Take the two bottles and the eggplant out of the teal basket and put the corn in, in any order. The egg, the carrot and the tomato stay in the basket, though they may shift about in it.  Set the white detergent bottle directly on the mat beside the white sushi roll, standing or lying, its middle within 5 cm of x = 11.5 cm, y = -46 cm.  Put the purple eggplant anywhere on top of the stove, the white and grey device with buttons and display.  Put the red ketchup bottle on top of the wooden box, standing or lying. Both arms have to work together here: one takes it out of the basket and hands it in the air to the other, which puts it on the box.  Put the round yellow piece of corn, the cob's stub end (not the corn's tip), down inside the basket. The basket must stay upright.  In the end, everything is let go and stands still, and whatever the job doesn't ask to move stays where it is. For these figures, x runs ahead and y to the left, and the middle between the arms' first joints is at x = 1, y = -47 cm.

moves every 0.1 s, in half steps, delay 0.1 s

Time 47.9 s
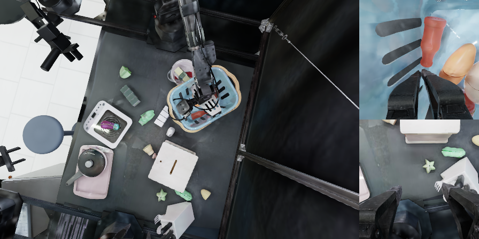C588 R469629172515591539592501461057 L531674267517592464451539578000

L464490459484496518500
L464500461488496517500
L473510471493498512500
L481520482496498509500
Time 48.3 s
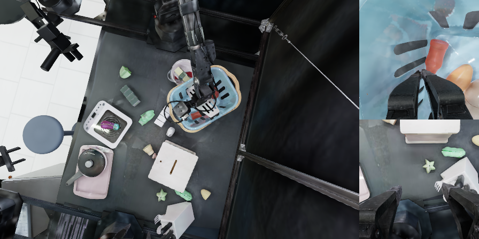C588 R469629172515591539592501461057 L524673263508590457445540573000

L489524490
L494528499501498504500
L499520506
L503508505
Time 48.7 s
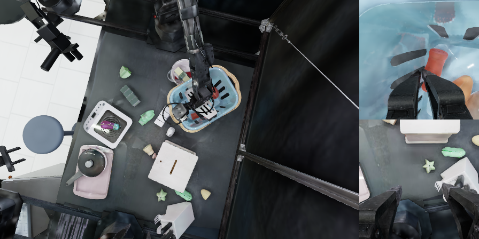C588 R469629172515591539592501461057 L523676261506589455443540572000

L505504503
L503504503
L502504501
L502504501
